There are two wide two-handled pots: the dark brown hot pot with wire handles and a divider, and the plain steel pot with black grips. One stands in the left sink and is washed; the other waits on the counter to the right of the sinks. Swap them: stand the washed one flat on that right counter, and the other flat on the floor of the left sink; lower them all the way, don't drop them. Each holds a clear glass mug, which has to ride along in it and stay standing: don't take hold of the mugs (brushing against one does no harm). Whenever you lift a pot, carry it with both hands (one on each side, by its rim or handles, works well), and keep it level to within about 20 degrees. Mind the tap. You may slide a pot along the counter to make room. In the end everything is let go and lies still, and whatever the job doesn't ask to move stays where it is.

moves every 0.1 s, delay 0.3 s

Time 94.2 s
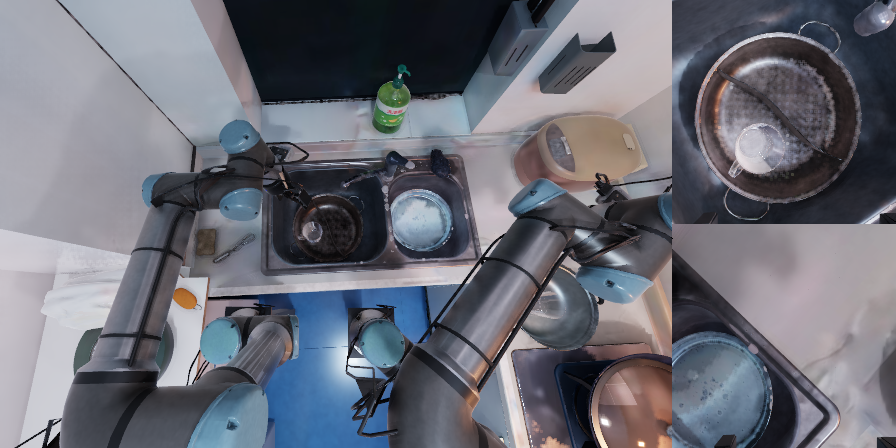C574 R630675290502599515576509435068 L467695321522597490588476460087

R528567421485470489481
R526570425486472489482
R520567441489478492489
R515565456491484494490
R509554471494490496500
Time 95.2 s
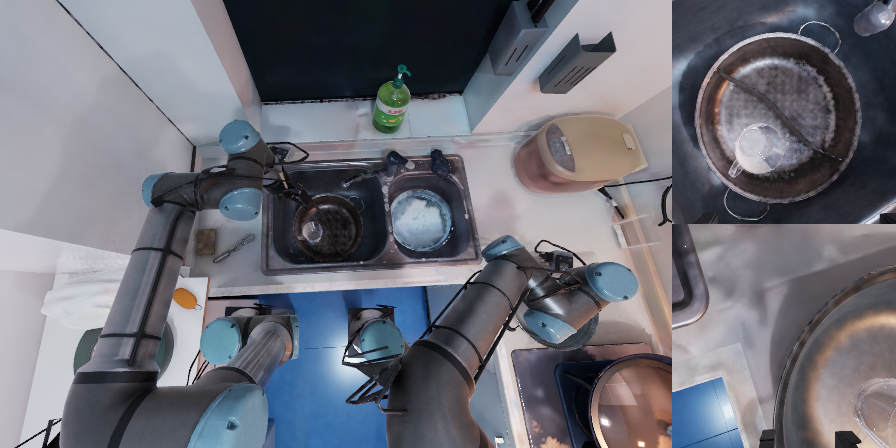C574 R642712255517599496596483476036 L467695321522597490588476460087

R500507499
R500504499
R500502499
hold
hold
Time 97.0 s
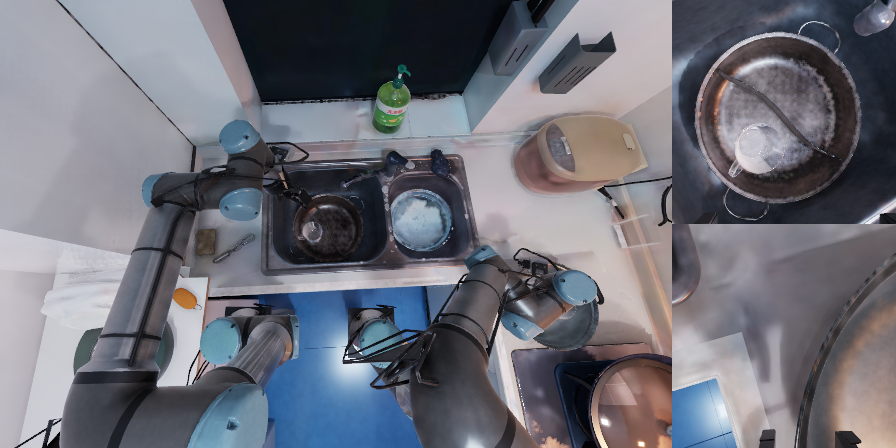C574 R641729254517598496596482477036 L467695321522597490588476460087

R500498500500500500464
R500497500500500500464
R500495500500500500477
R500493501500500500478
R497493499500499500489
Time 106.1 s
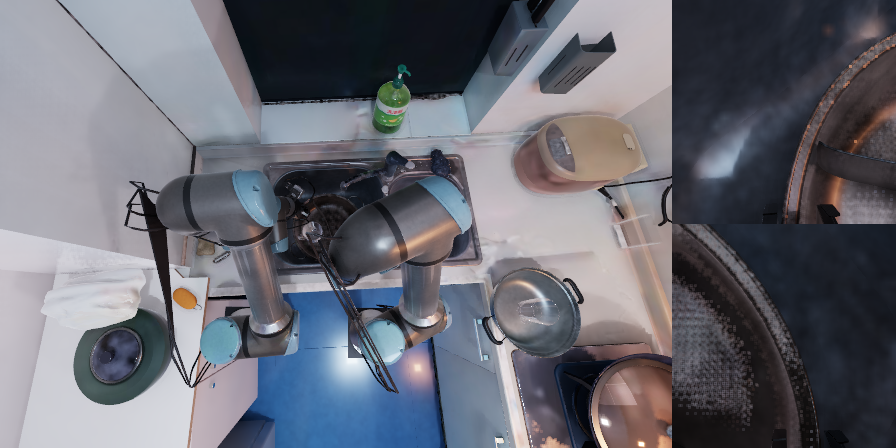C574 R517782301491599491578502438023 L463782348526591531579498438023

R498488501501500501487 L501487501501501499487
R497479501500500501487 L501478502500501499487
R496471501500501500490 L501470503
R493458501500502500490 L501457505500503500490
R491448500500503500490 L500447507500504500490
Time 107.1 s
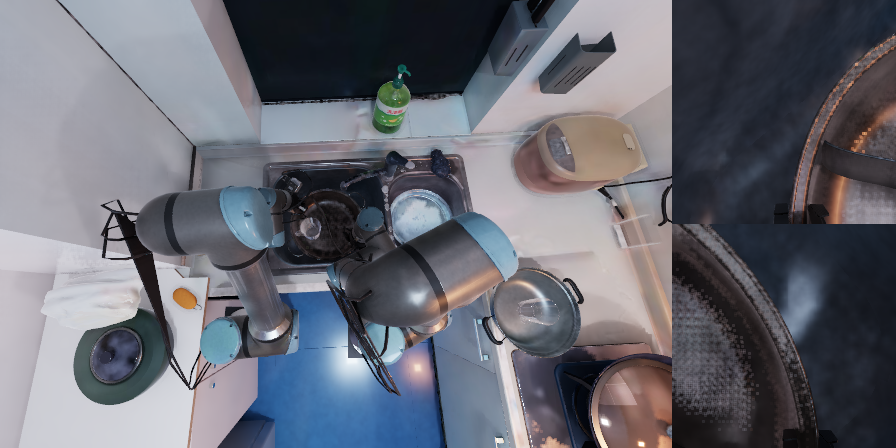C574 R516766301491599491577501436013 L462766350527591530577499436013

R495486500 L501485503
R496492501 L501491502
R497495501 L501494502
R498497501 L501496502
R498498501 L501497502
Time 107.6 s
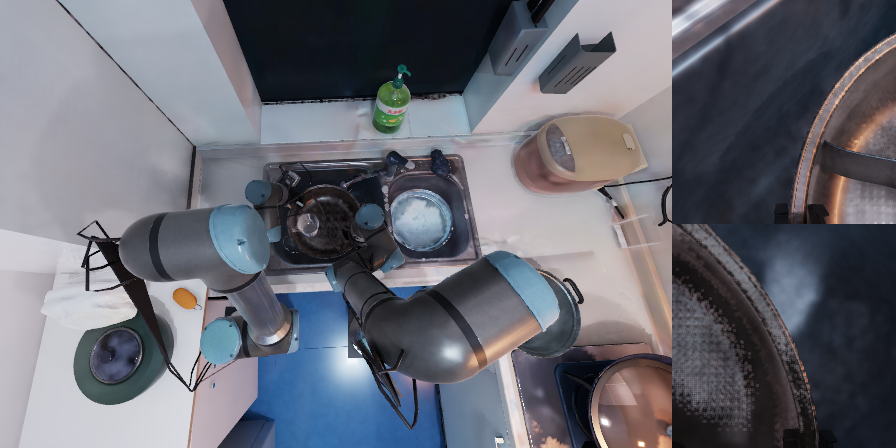C574 R514759300490599492574502433013 L462759351528591530574498433013

R498498502 L501497502
R498499502 L501498502
R498499502 L501498502
R498499501 L502498502
R498499501 L502498501
R498499501 L502498501
R498499501 L502498501
R498499501 L502498501
R498499501 L502498501
R496493500 L501491502
R494486500500501500490 L501485503500502500490
R486469495500505500490 L499468505500505500490
R478454492500508500490 L497453507500508500490
R469444484500512500490 L495443504500512500490
R461439477500514501490 L493438501500515500490
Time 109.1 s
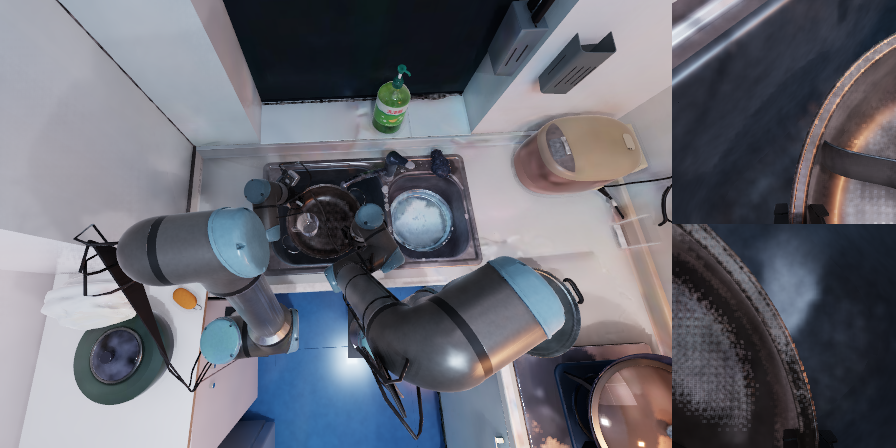C574 R513756300490599492574502432013 L461756351529591529574498433013

R454440467501517501490 L492438493501517499490
R449442458501519501490 L491440486501519499490
R452448451501519501490 L494447478501519499490
R456454447501518501490 L498454472500518499490
R469463449500515501490 L505462468500515499490
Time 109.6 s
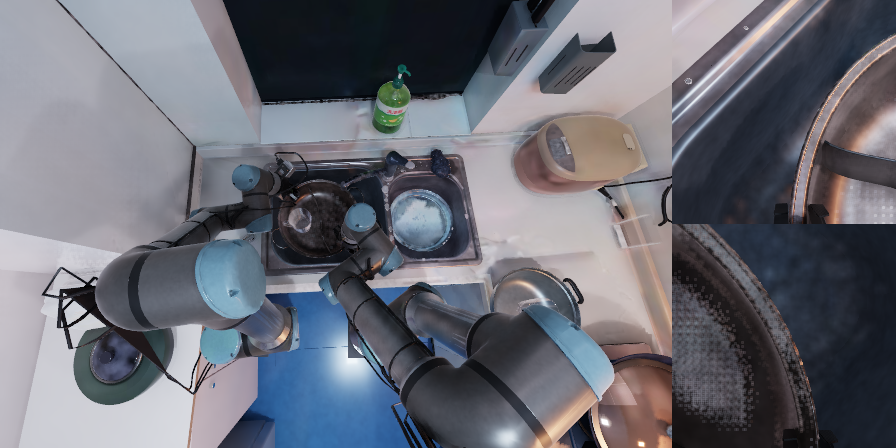C574 R503740293490599493563501423013 L459740352532591525564499423013

R480469452500512501490 L510468467500513500490
R497475456500508501490 L519473466500509500490
R511478460500505500490 L526477466500506500490
R532481464 L540479466500503500490
R548482467500500500490 L550481467
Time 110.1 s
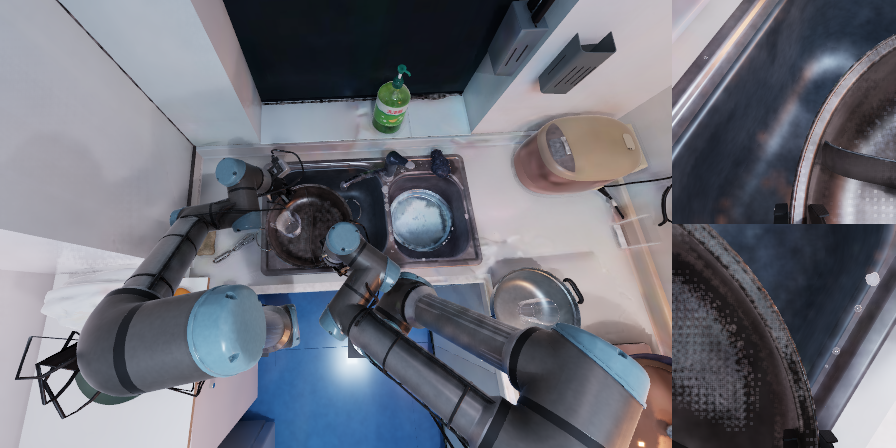C574 R493728278488599496550502413013 L459728343536591519550498414013

R569484472500498500490 L566483469500498499490
R585486477500497500490 L578485472500497499490
R597489483500496500490 L590487478500496499490
R605491488500496501490 L598489483500496500490
R610492494501496501490 L606491490500497500490
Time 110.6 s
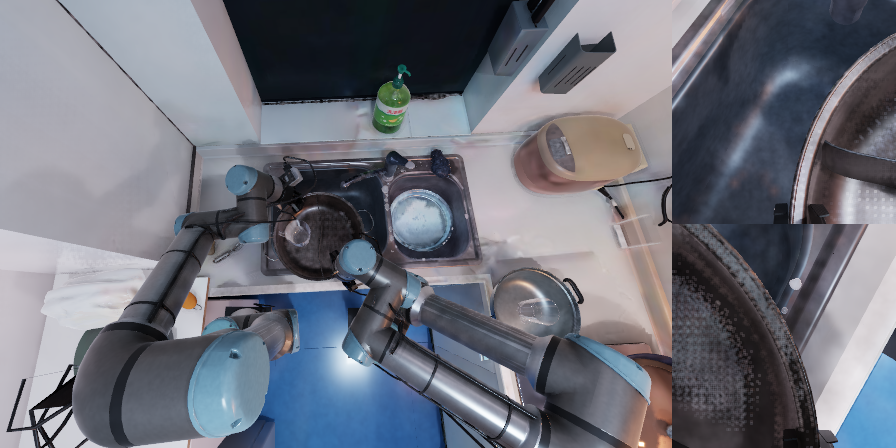C574 R506722268488599496549502413013 L473722334536591518549498413013

R613493498501497501490 L611493495500497500490
R614494502 L614495501
R615496506 L616496505
R616497510 L618497509
R617498512 L621498512
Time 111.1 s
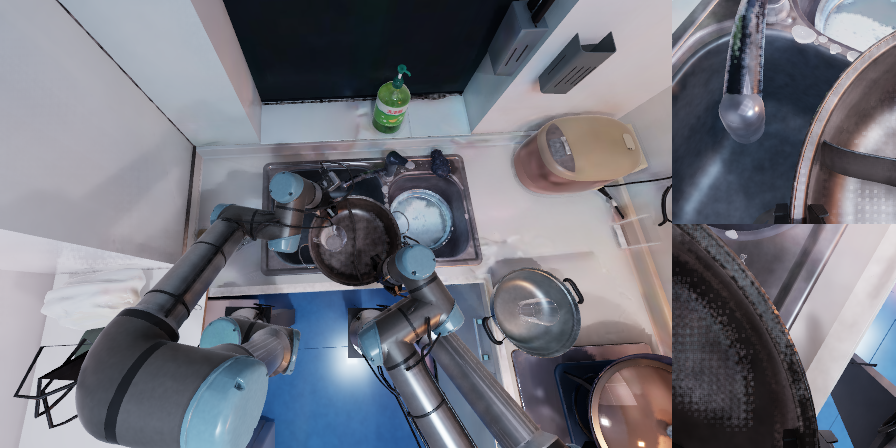C574 R539720266489599495552501415013 L503720330535592519552498415013

R618500515 L623499516501501499490
R618501517500501501490 L624499518
R617502519500502501490 L625500521501503499490
R617503520 L625501522500503499490
R617504521501503500490 L625501523500503499490
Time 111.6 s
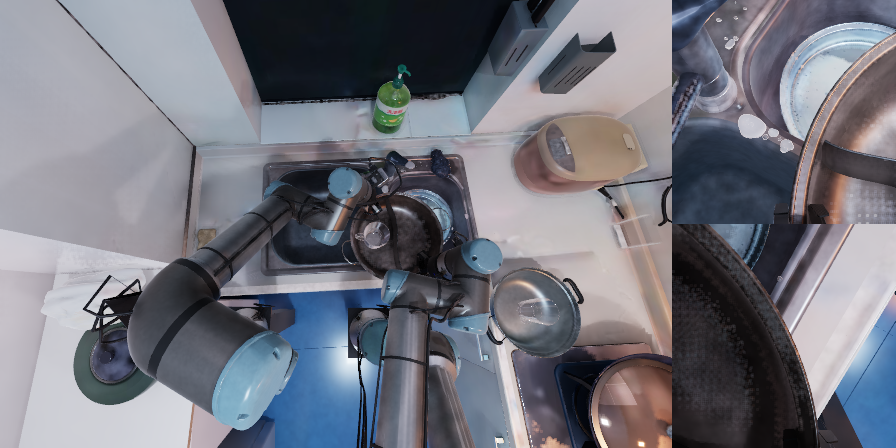C574 R573719270489599495552502415013 L538719334535592520552499415013

R617505522 L624502523500503499490
R617506521 L623503522
R618507521 L623504520
R620508520 L621505517
R621509518500499500490 L620507514500499500490
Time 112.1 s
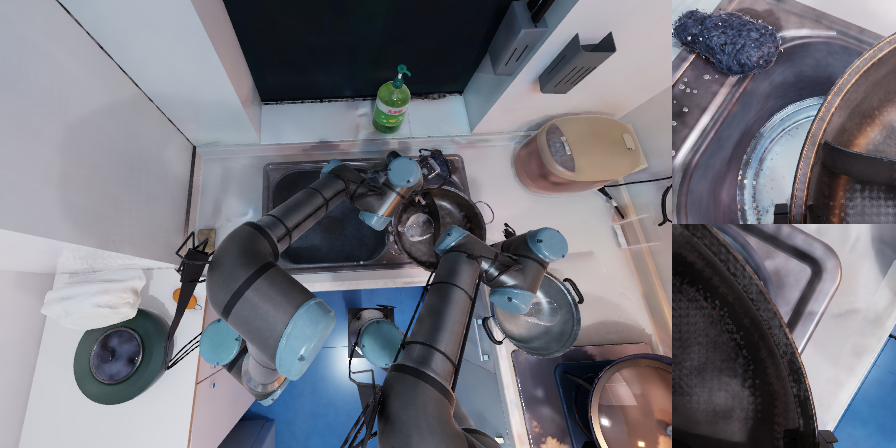C574 R608720276488599495550502413013 L575720342536591519550498413013

R622512516500497500490 L618509510500497500490
R623514515500496500490 L616512507500496500490
R614517512500495500490 L605515503500495500490
R604520510500495501490 L594517501500495499490
R584521507500495501490 L575518498500496499490
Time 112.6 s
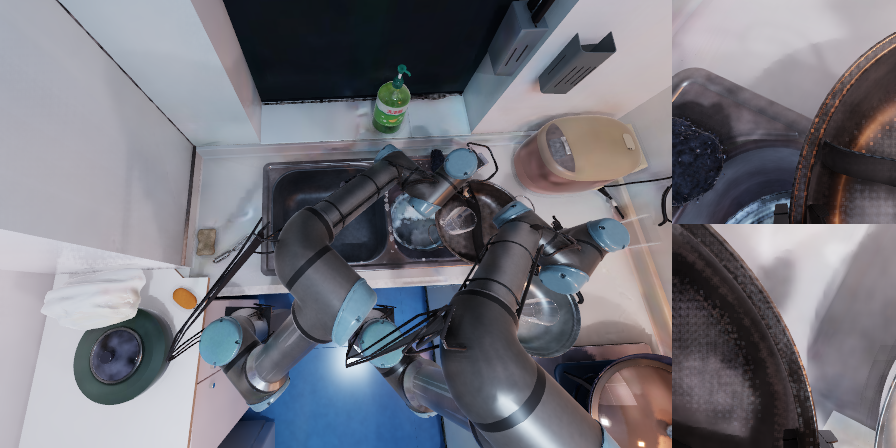C574 R644722282488599495551502414013 L610723347536591519551498414013

R566521505500496501490 L558519497500496499490
R546520503500497500490 L541517497
R531518502 L528515497
R519515502 L518512497
R511512502 L512509498
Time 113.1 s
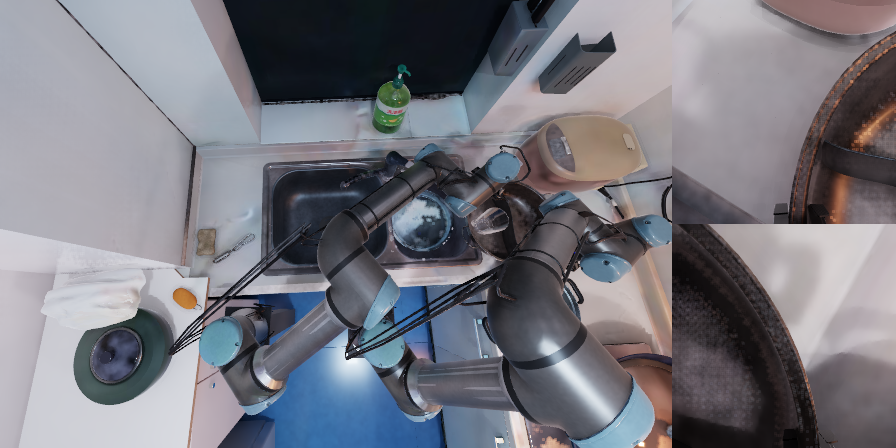C574 R672728284488599495555502416013 L634729348535591521555498416013

R506509501 L508506498
R504506501 L505504498
R502504501 L504501498
R501503501 L503501498
R500502501 L502501498
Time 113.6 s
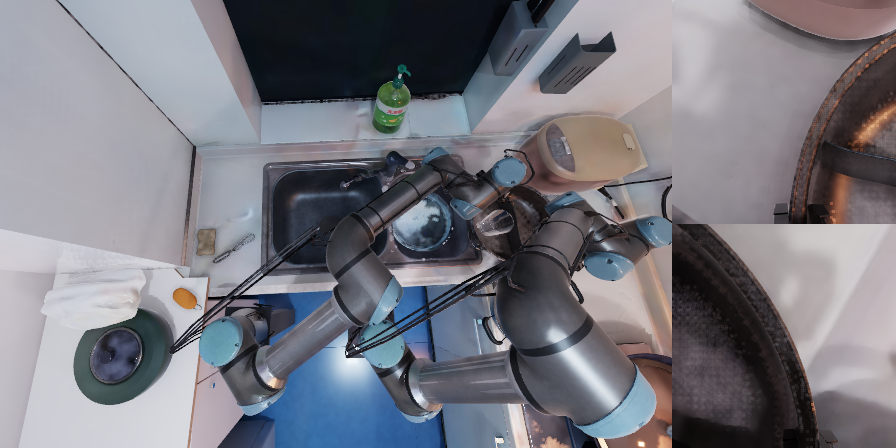C574 R676732284489599495555502417013 L638732348535591521556498417013

L502501498
L502501498
L502501498
L502501498
L502500498
L502500498
L502500498
L502500498
L502500497
L501500497
R499500500500499501523 L501500497500500500523
R499500500500499501523 L501500498500500500523
R499500500500500501523 L501500498500500500523
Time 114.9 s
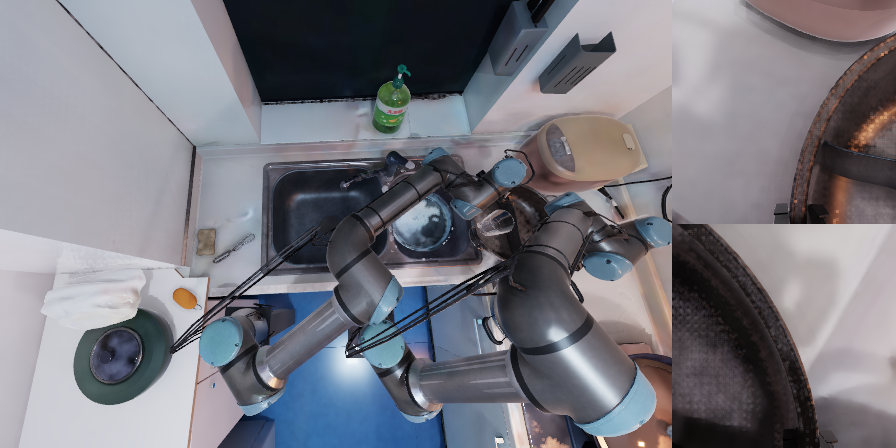C574 R677733285489599495555502417013 L639733348535591521556498417013

R499499500500500500523 L501499498500500500523
R501494500500500500513 L501492499500500500514
R501489500 L500485500
R501475500 L500465499
R501462500 L500447497
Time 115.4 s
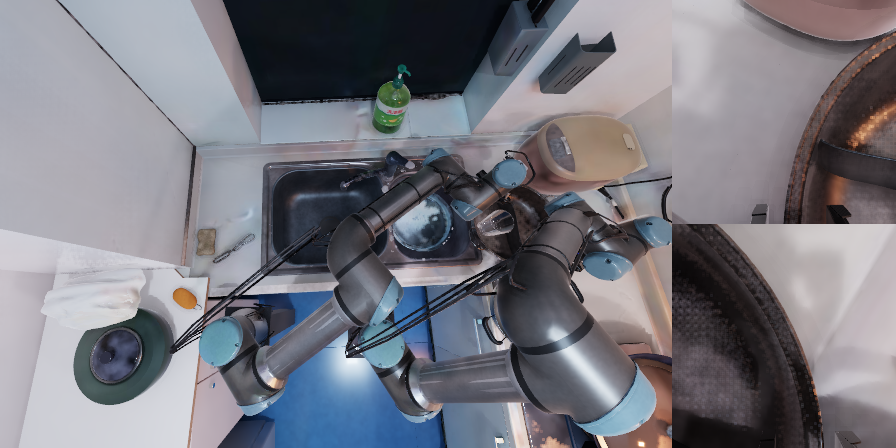C574 R676733285488599495556502417036 L639733347535591521556498417036

R502451494501498500500 L499440483500497498500
R503444488501497500500 L499439468500494496500
R506450471502493502500 L497453443499489494500
R508459456502489503500 L495468422499486492500
R511471439503484505500 L493480405499483490500
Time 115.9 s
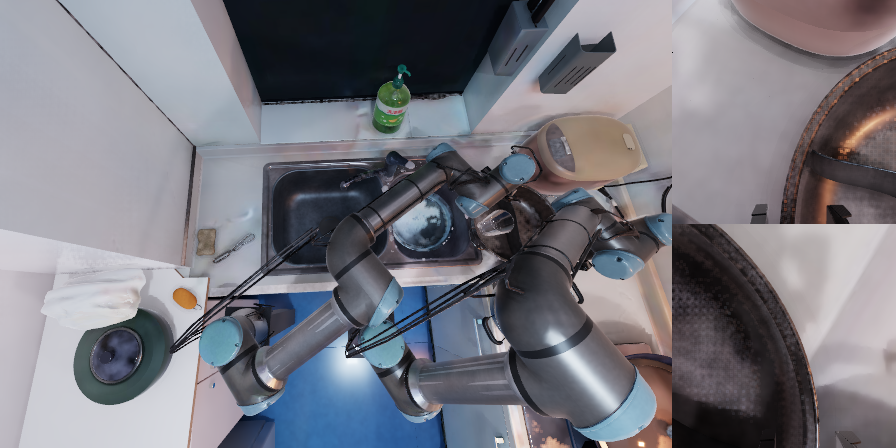C574 R676724284488599495557503418036 L639722345535591522557498418036

R513481426504480506500 L491487395498481489500
R515488416504478507500 L490491389498480489500
R516491411505477508500 L489493386498480488500
R516493408505476508500 L489494385498480488500
R516496407505476508500 L489494385498480488500
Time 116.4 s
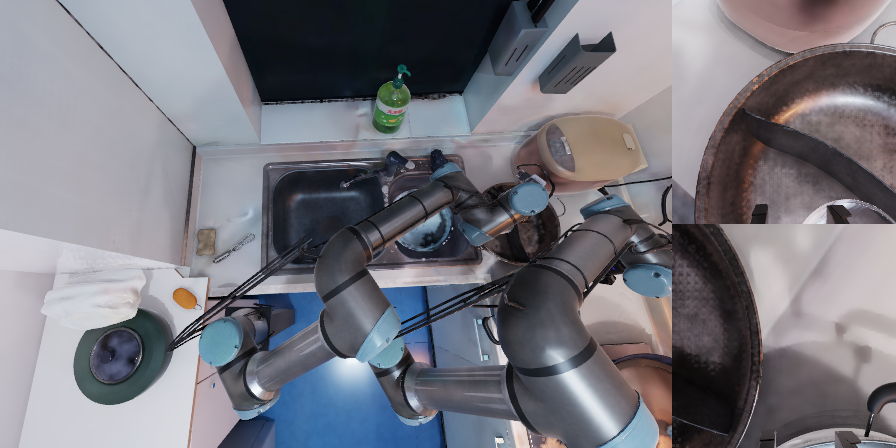C574 R679715268484599495568508427036 L637714319539588526569491428036

R514497413504477507500 L489494386498480488500
R513497419504479507500 L490495386498479488500
R511500433503482506500 L491495396498481489500
R509502446503486505500 L492495406498483490500
R506505462502490503500 L493499428499487492500
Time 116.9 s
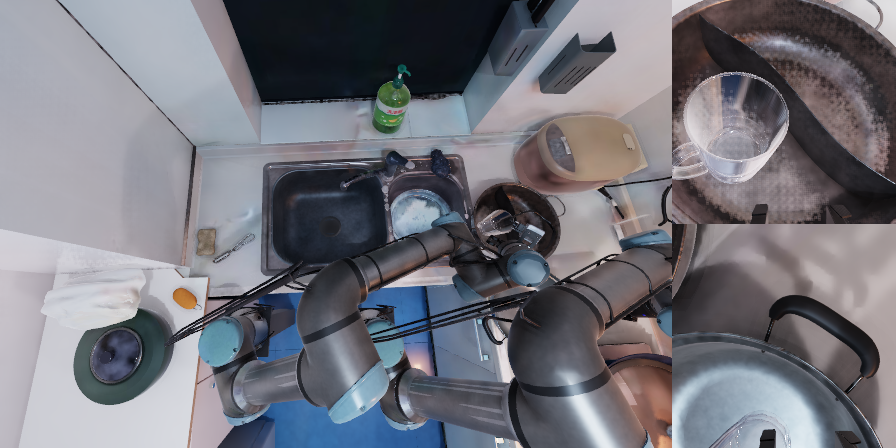C574 R683713244477597495582516444036 L635714288542585532580482443036

R504508474501494502500 L495503446499490494500
R503508484501496501500 L496507466500494496500
R502508490 L498508480500496498500
R502506494 L499507489
R501505496 L499506494
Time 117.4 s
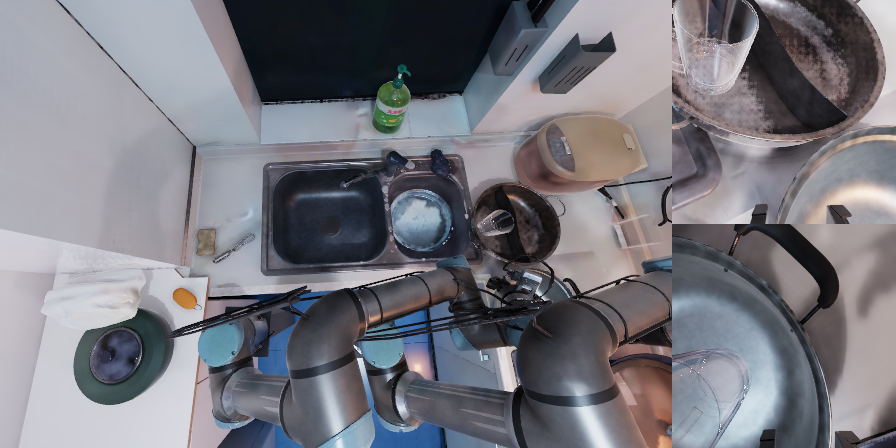C574 R686715229473596495588522457036 L632714261544581538586473457036

R500504498 L499505497
R500502498 L499504499
L500502499
hold
hold
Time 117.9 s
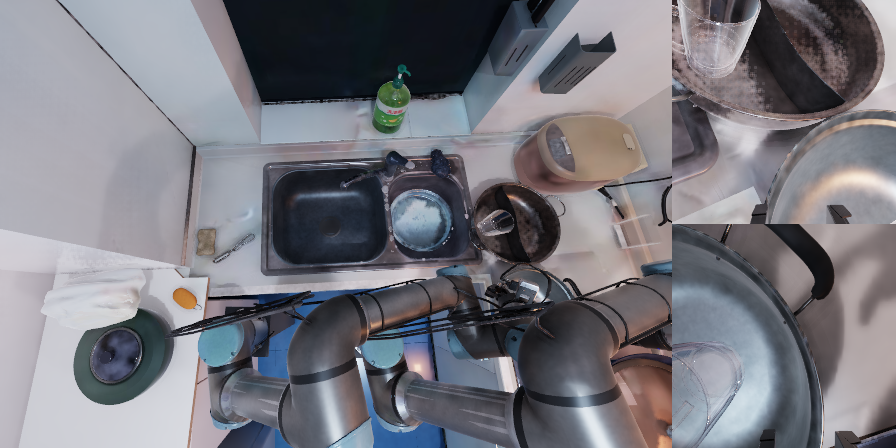C574 R686716228473596495588522458036 L632715258544581539587473459036

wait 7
R499506501 L499506501
R499512501 L498512501
R498525501 L497525501
R497537501 L496538502
R497539501 L497540502
R498539501 L497540502
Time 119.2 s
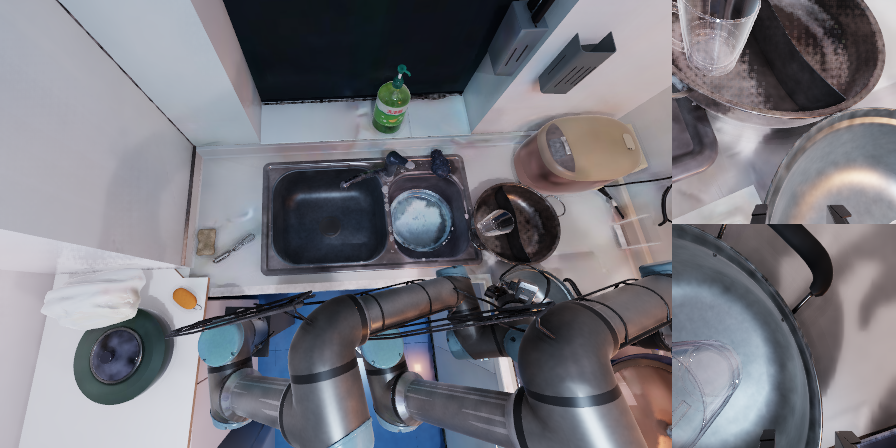C574 R686718227474596495588522458036 L632717258544581539587472459036

R498531501 L498532501
R499523501 L499524500
R499516501 L499517500
R500511501 L499512500
R500506501500500500486 L499507500500500500486
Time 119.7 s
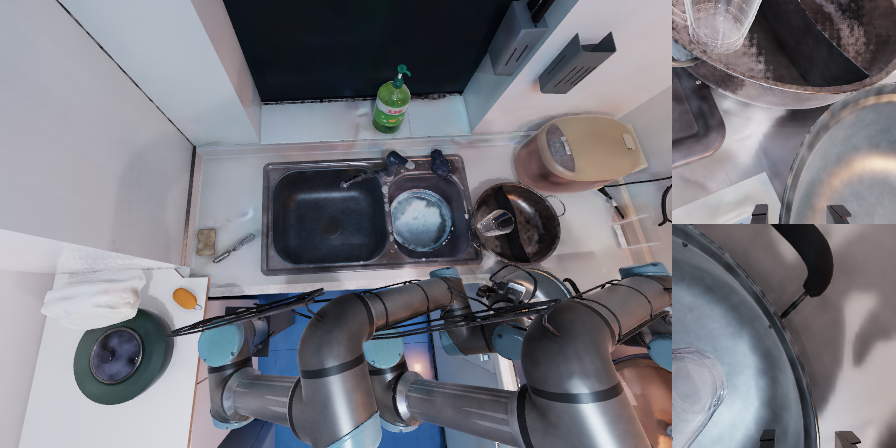C574 R685728227474596495588522458036 L631727259544581539587472459036

R500502501500500500486 L499503500500500500486
R500499501500500500464 L499500500500500500464
R500497501500500500464 L499498500500500500464
R500495501500500500477 L499496500500501500476
R500493501500500500478 L499494500500501500478
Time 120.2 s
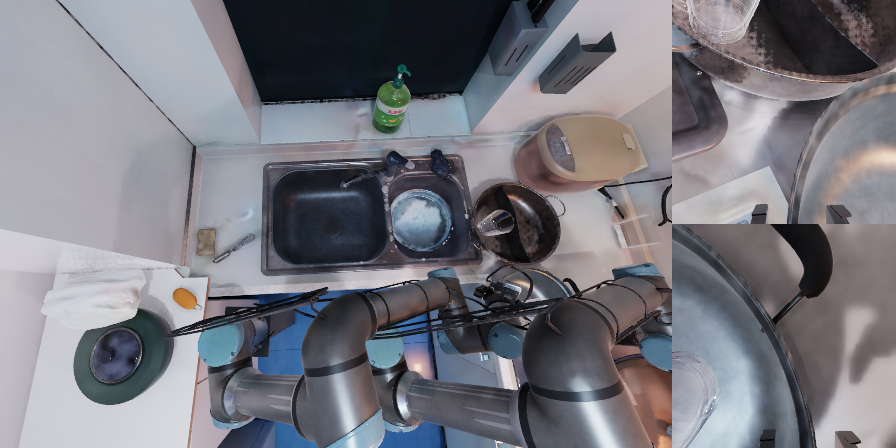C574 R685731227474596495588522458023 L631730259544580539587472459024

R497490502500501500490 L498490501499501500492
R494487502500502500490 L496487502500502500492
R485483502500504500490 L490482507500504500492
R477480502500506500490 L484479511500506500492
R474482502500506500490 L482481511500507500492
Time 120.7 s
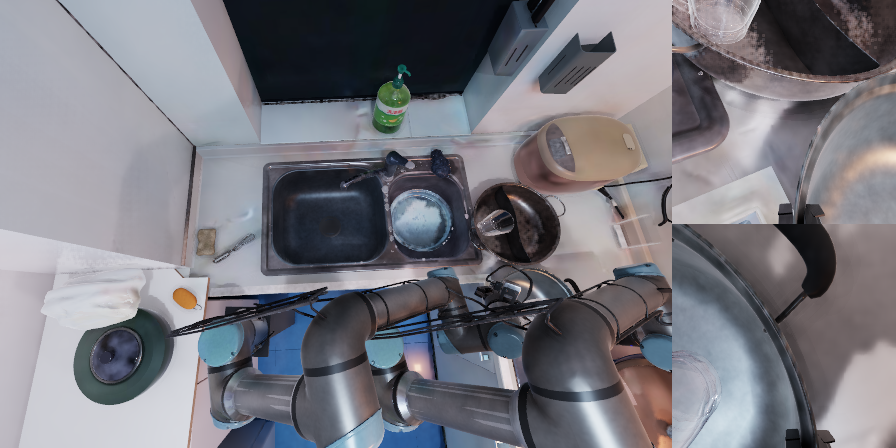C574 R685730227473596494588522458010 L631730259544581539587472459008

R475484502500506500490 L483483511500506499492
R482488502500505500490 L488488508500505499492
R488492501500503500490 L492491505500503499492
R493495501 L496494502
R496497501 L498495501
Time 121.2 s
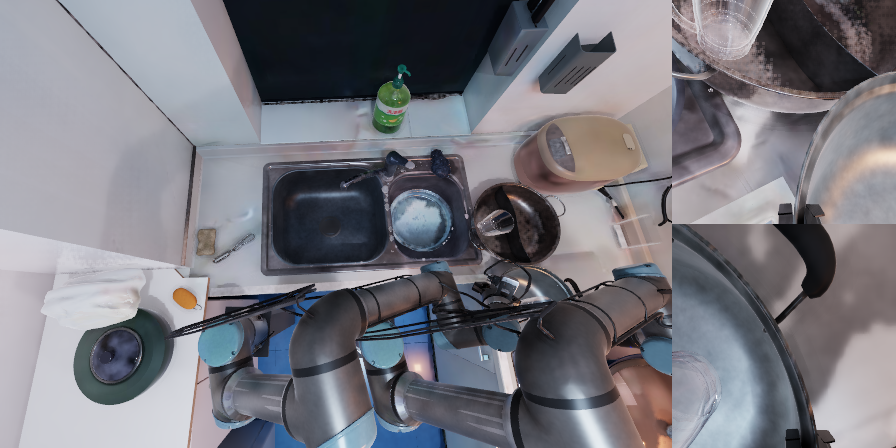C574 R679726227473596496586522453010 L626725262546581537584473454008

R498498501 L499496500
R499498502 L500496500
R499498502 L500496500
R499498502 L500496500
R499498502 L500496500
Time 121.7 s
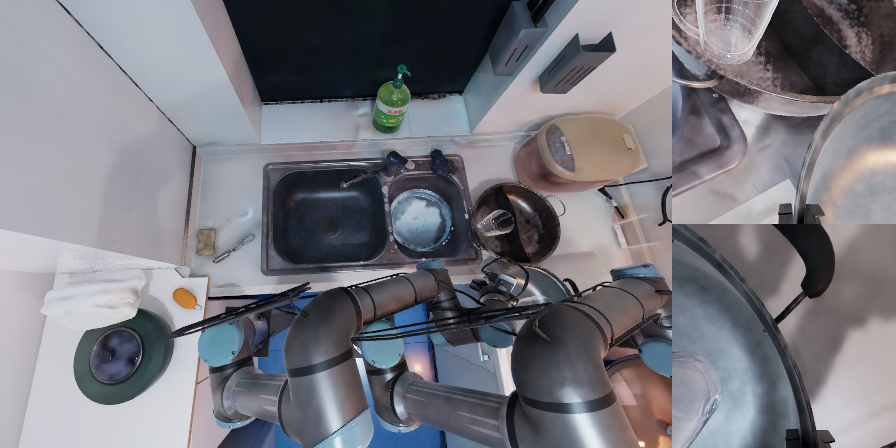C574 R677725227473596496585522452010 L625725263547581536584472453008

R500498501 L501496500
R500498501 L501496500
R500498501 L501496500
R500498501 L501496500
R500498501 L501496500
R493496501500502500490 L496494503500502500492
R487494502500503500490 L491492506500503500492
R467490503500508500490 L477488514500508500492
R449487504501511500490 L465485522500512500492
R424484506501516500490 L447483531500516499492
R405483508501519500490 L433481538500520499492
R390484512500521500490 L421482542500521499492
R381485515500521500490 L414483544500521499492
R377488519500519500490 L408485544500519499492
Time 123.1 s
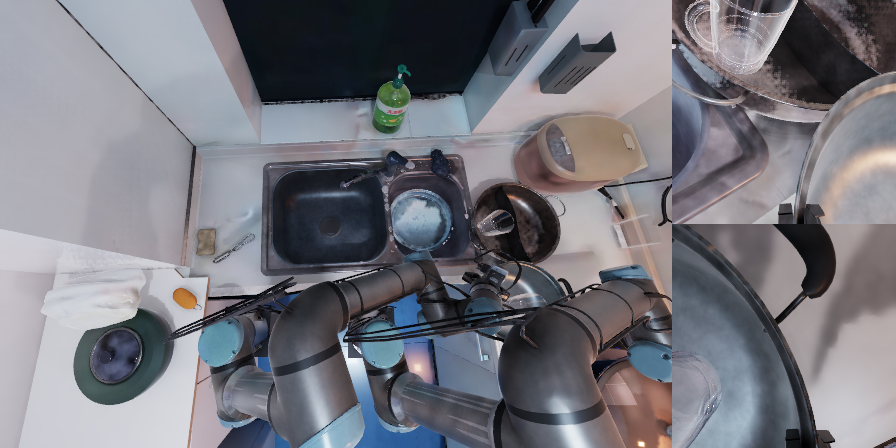C574 R663722228473596499579522443010 L615721269550581530578473444009

R375490521500517500490 L404487543500517499492
R375492524500515500490 L400489541500515499492
R376493526500512500490 L398490540500512499492
R378495529501510500490 L395492539500510499492
R379496530501508500490 L393493538500508499492
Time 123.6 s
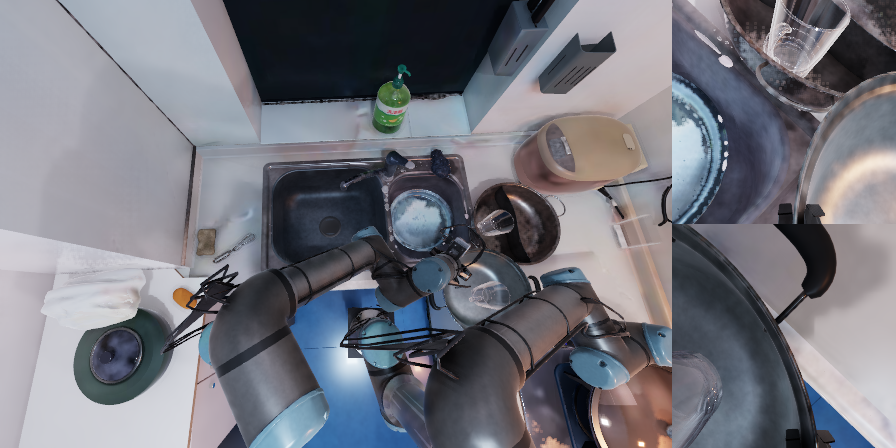C574 R627717233473596504566522428010 L588717283555581519565472430009

R381498532501506500490 L391494536500506500492
R382499533500504500490 L389496535500504500492
R384500534 L388497535
R385501535 L387498534
R387502536500499500490 L386500534500500499492
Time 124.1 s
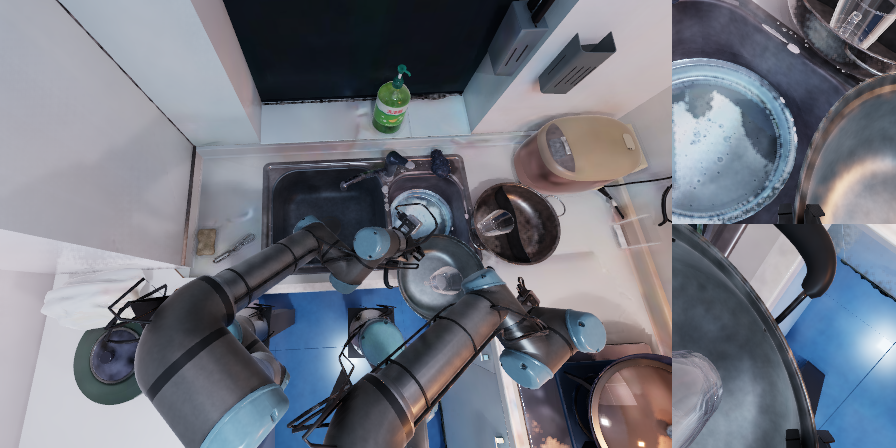C574 R594715242474596507560522423010 L560715295557581515559472424009

R388503537 L386501533500499499492
R389505538501497501490 L385502533500498499492
R390506539501497501490 L385503534500497499492
R390508540501496501490 L386505535500496499492
R390509542500496501490 L386508536500496499492
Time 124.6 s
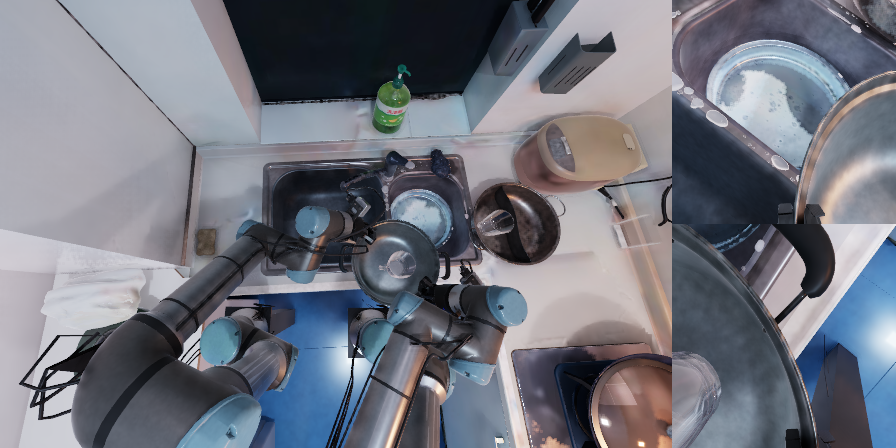C574 R556715255475597506560521423010 L521715308557581514559472424008

R392513545500496501490 L387511540500495500492
R392516547500496501490 L389514543501495500492
R404520546500496501490 L402518543501496500492
R416522545500497501490 L415521542500496500492
R435525542 L436523541
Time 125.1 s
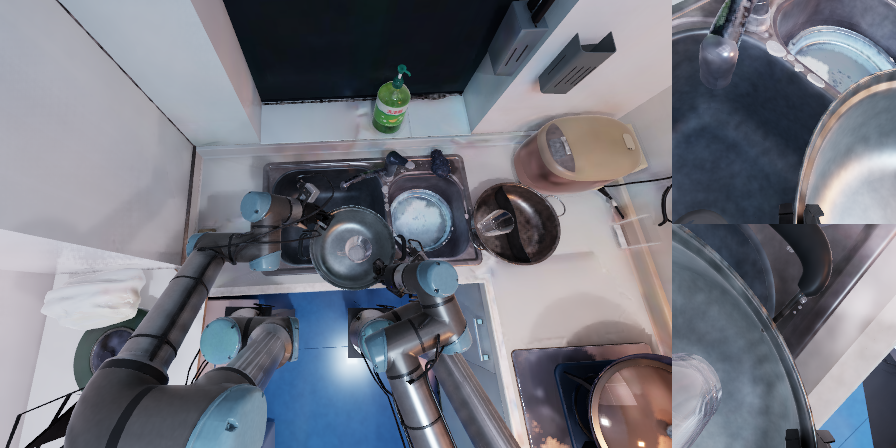C574 R525718269474596506563522425010 L487718320556581516562472427008

R451526540 L452525539
R469531539 L471529539
R482534539 L484533539
R497545542 L501545543501501499492
R508555544500501500490 L514555547501502499492
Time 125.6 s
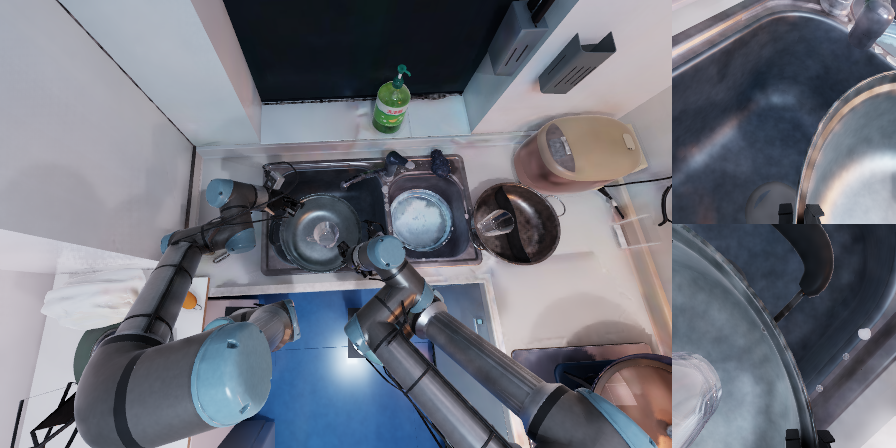C574 R504726282474596505565522427010 L466725332555581518564472429008

R516565543500502500490 L523565546501503499492
R521572540 L529572544500504499492
R523578535500503501490 L531578539500504499492
R523582531500503501490 L531582535500504499492
R520581525500503501490 L527581528
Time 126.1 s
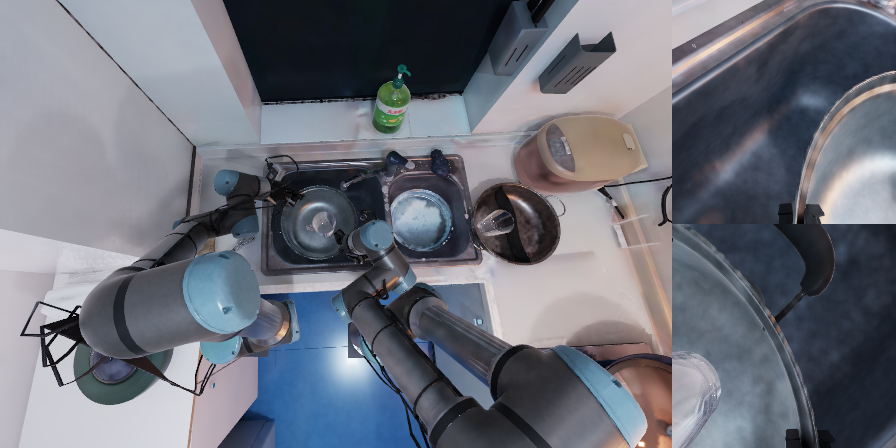C574 R504741295474596505564521426010 L467740346556581518563472428008

R516579520 L523579522
R512568514 L517568515
R508558510 L513558511
R504544506 L509545506
R502534504 L506534504
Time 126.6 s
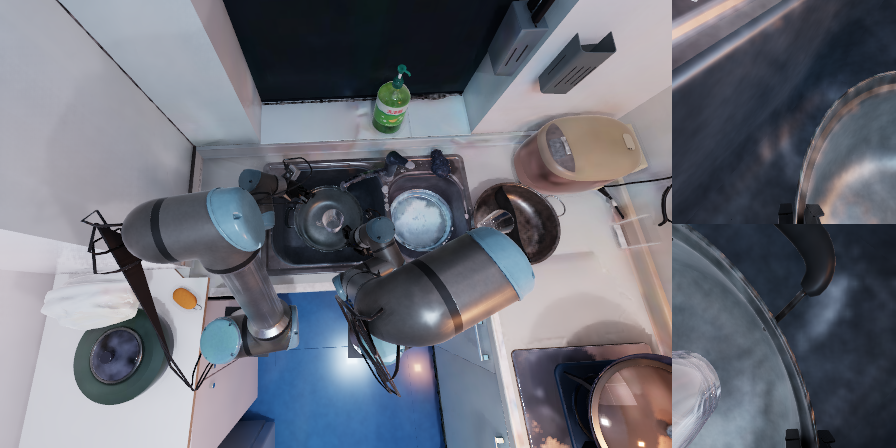C574 R511765304474596506562521424010 L475764355557581516561472426008

R500523502 L504524502
R499516502 L502516501
R498511501 L502510501
R498507501 L501507501
R498504501 L501504501
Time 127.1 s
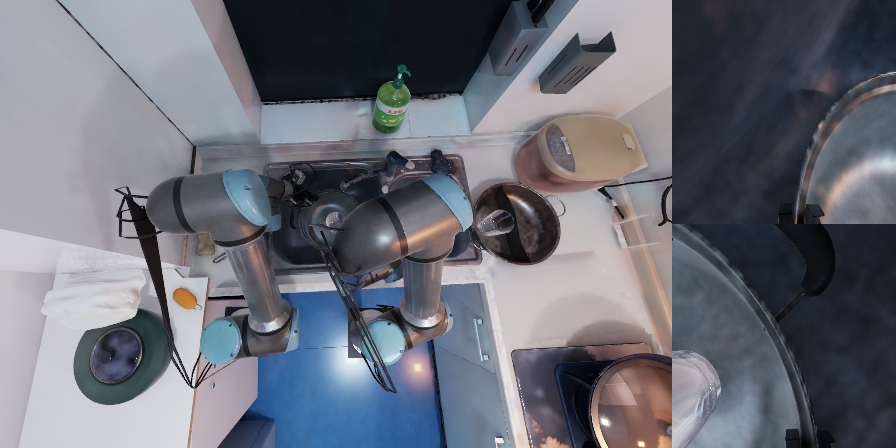C574 R512777305474596506561521424010 L477776357557581516560472426008

R498502501 L501502500
R498501501
R498500502
R498500501
R498500501
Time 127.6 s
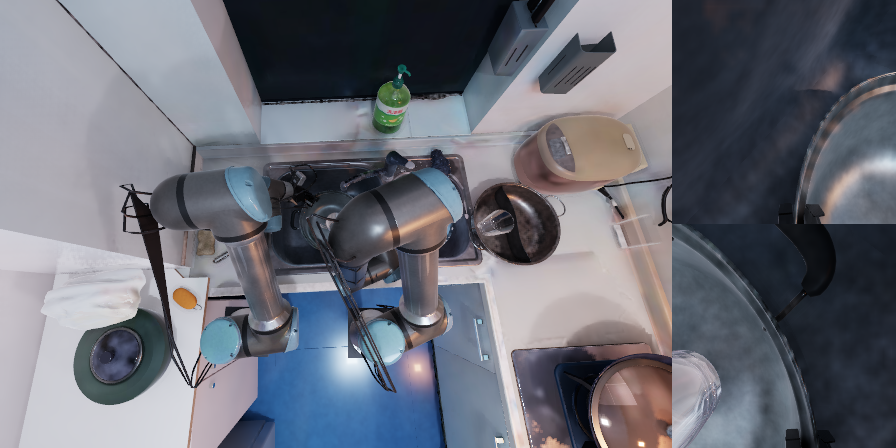C574 R512779305474596506561521424010 L477778357557581516560472426008

R498499501
R498499501
R498499501
R498499501
R498499501
R499499501
R499499501
R499499501501501500522 L501499500500501500523
R499499501501501500522 L501499500500501500523
R499499501501501500522 L501499500500501500523
R499499501500500500522 L501499500500501500523
R500493500500500500511 L501492500500500500513
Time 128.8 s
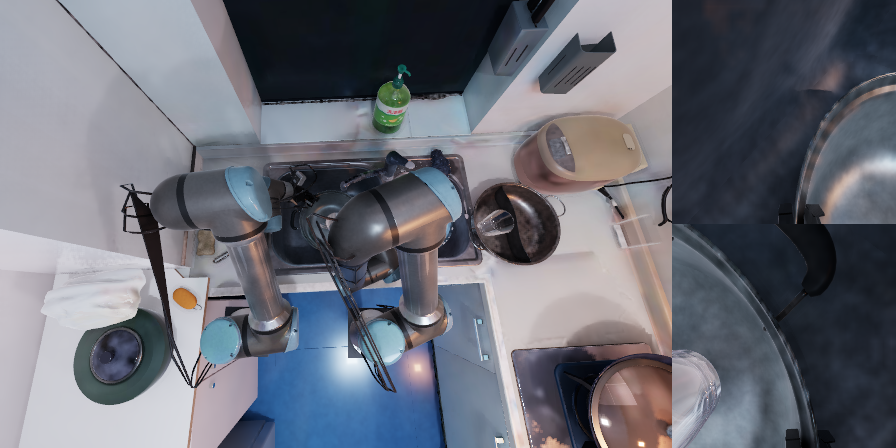C574 R512779305474596506561522424010 L477778357557581516560472425008

R500487500 L500486501
R500468500 L500467501
R500451500 L500451500
R500429500 L500429499
R500413499 L500413499
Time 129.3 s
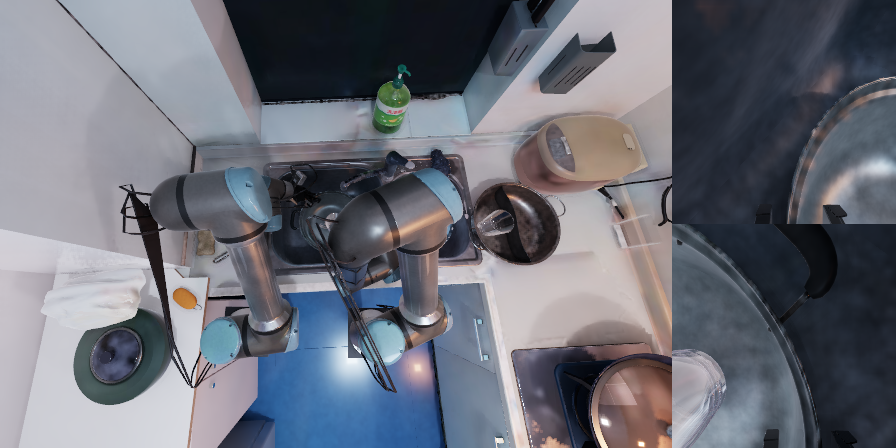C574 R512777305474596507561522424032 L477776357557581515560472425031

R500401499 L500401499
R501394498 L500394498
R501390498 L500390498
R501388497 L500388499
R501387497 L500388499
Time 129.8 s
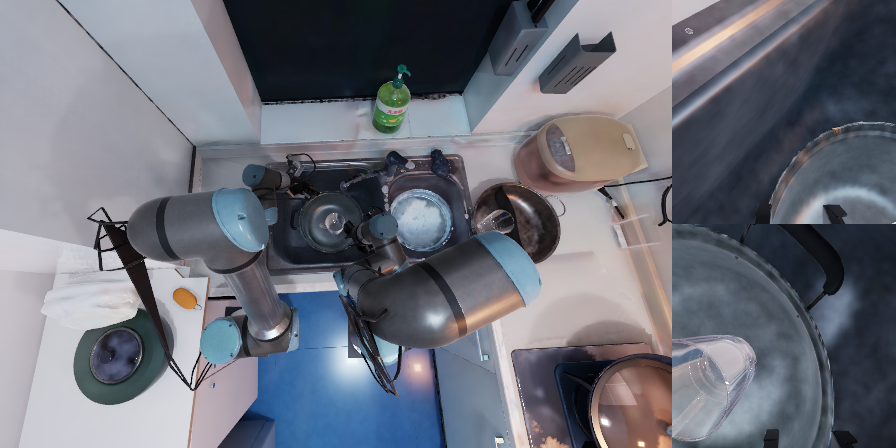C574 R512754306474596507561522424032 L477753357557581515560472425031

R501387496 L500388498
R502398496 L501399498
R502408496 L501409498
R502428496 L501428498
R501444497 L500444499
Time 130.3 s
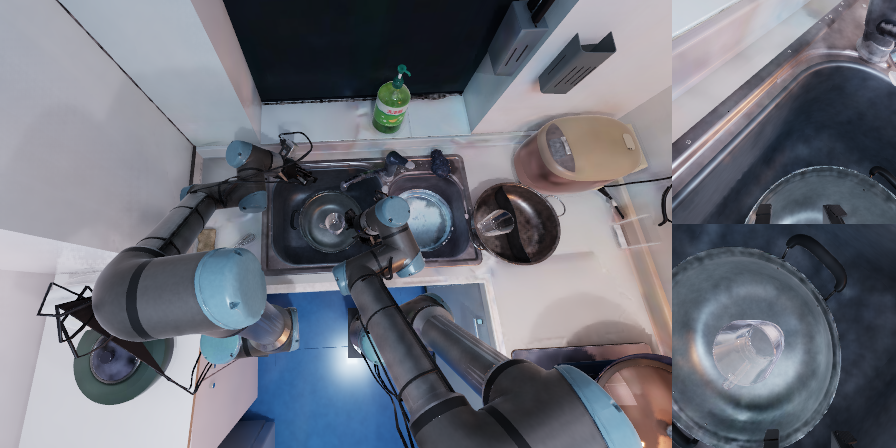C574 R511721306474596507561522424032 L477720357557581515560472425031

R501460498 L500461499
R501472498 L500473500
R501481499 L500482500
R500487499 L500487500
R500492499 L500492500
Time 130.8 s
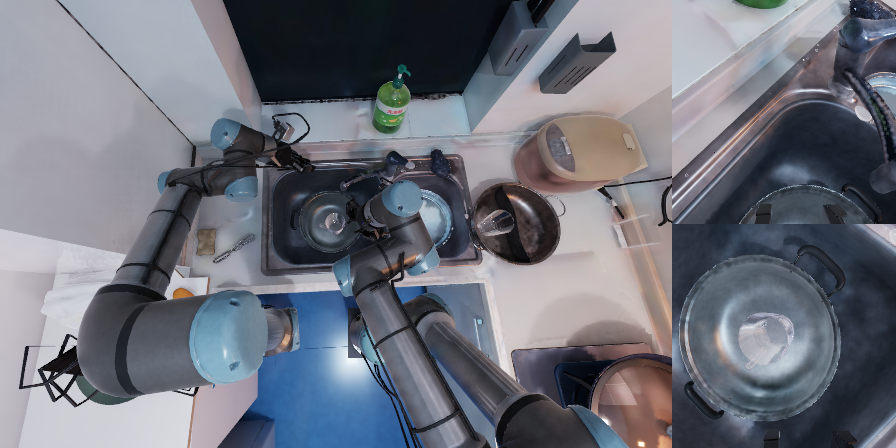C574 R512702305474596507561522424032 L477701357557581515560472425031

R500495499 L500495500
R500496499 L500497500
R500497499 L500498500
R500498499
hold
